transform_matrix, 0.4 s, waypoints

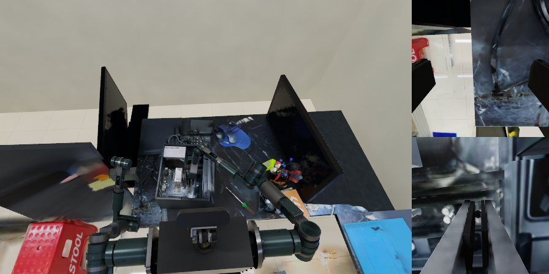R 516 52 38, 3 13 -99, 99 -16 1, 5. L 433 425 136, 3 -1 -100, 1 -100 1, 80. Camera -122 2 1393, 56 -3 -83, -6 -100 0
right matrix: 0.162 0.986 0.028 0.516 0.978 -0.164 0.131 0.052 0.134 0.006 -0.991 0.038; gripper: 0.005
left matrix: 0.999 0.008 0.034 0.433 0.008 -1.000 -0.008 0.425 0.034 0.008 -0.999 0.136; gripper: 0.080

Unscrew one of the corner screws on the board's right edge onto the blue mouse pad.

right matrix: -0.027 1.000 0.000 0.516 0.991 0.027 0.133 0.052 0.133 0.004 -0.991 0.038; gripper: 0.017
left matrix: 0.999 0.008 0.035 0.433 0.008 -1.000 -0.008 0.425 0.035 0.008 -0.999 0.136
